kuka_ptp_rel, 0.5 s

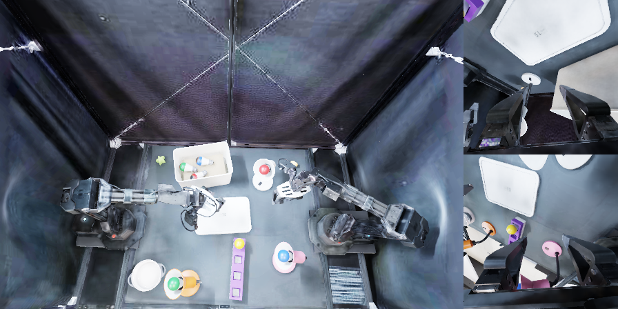R joints -34 -28 35 20 69 32, 83 -210 204, -14 36 -92, 30 -87 -39, 61. L joints 8 -2 27 18 35 118, 102 43 150, 24 -48 -84, 58 77 -28, 56. Camera -219 6 1230, 44 -1 -90, 2 -100 3

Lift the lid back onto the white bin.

R: PTP_REL {A1 13.68, A2 3.90, A3 3.26, A4 -4.08, A5 -13.06, A6 -1.62}
R: GRIP(62.2)
L: PTP_REL {A1 1.20, A2 -3.40, A3 7.87, A4 -8.36, A5 -3.48, A6 -5.77}
L: GRIP(56.4)
